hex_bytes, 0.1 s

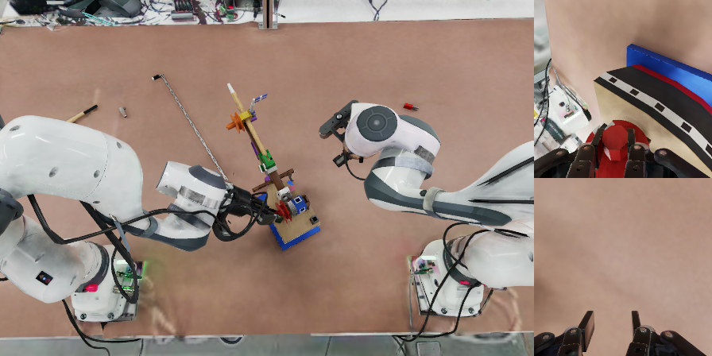R 242 846 388, 12 96 27, 76 -26 59, 40. L 21 901 211, 78 61 -15, -37 63 68, 24. Camera 1042, -1 94 34, 100 1 0

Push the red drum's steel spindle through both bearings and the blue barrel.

81F85881E7DC7DB88E88680080180084C7FF7C3FE8
